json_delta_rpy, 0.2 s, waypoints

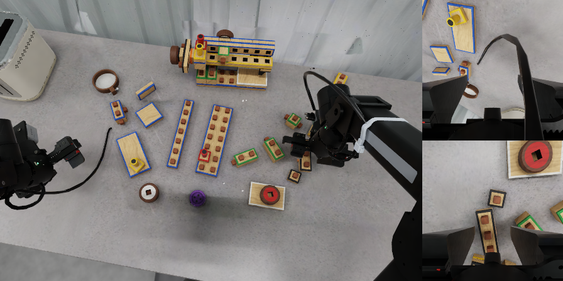R 368 -234 96, -2 1 -100, 17 99 0, 49. L 281 332 179, 40 -1 -91, -55 80 -25, 70. Camera 134 1 757, 37 3 -93, 8 -100 0

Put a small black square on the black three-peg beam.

{"right": {"position": {"x": -24.9, "y": 11.6, "z": -30.9}, "rotation": {"roll": 0.0, "pitch": -0.7, "yaw": -9.9}, "grip": 0.54}, "left": {"position": {"x": -0.1, "y": 0.1, "z": -0.1}, "rotation": {"roll": 0.0, "pitch": 0.1, "yaw": 0.0}, "grip": 0.76}}
